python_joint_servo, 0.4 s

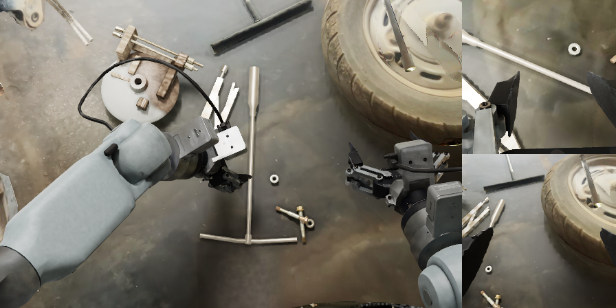R joints -87 70 23 115 19 -28 6, 423 -208 272, 80 13 -58, 14 -99 -3, 92. L joints 30 -68 32 -59 -11 18 32, 452 -3 66, 17 -53 -83, -95 -33 1, 61. Camera 125 31 1234, 28 -1 -96, -4 -100 0
right.servo_j([-1.513, 1.214, 0.407, 2.000, 0.329, -0.483, 0.100])
right.gripper.move(0.092)
left.servo_j([0.527, -1.187, 0.565, -1.024, -0.200, 0.320, 0.553])
left.gripper.move(0.061)

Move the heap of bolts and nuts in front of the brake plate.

left.servo_j([0.432, -1.224, 0.693, -0.927, -0.103, 0.140, 0.735])
left.gripper.move(0.062)
